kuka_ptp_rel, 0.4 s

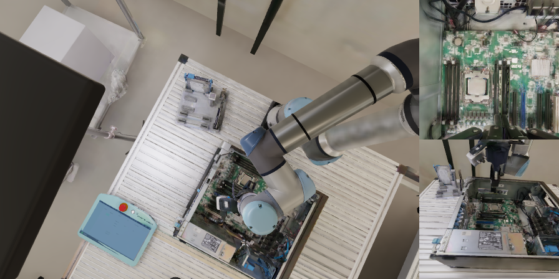R joints 60 -106 126 -109 -89 61, 372 -71 194, -1 0 -100, 100 -5 -1, 3. Camera 290 -248 1028, -7 -2 -100, -42 91 1

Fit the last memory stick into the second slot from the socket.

PTP_REL {A1 1.06, A2 7.14, A3 7.20, A4 -14.36, A5 0.00, A6 1.23}
GRIP(0.1)
